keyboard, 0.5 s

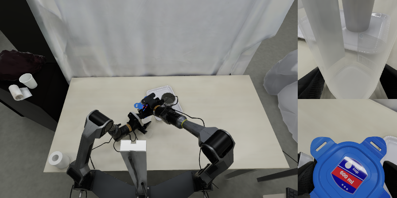R -21 809 476, -48 65 59, 77 -1 64, 88. L -27 958 467, 70 35 62, 66 0 -75, 70. Camera 990, 0 84 54, 100 0 0

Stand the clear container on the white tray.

R> d1 f3 s2 k5 l4 x11 L> x15
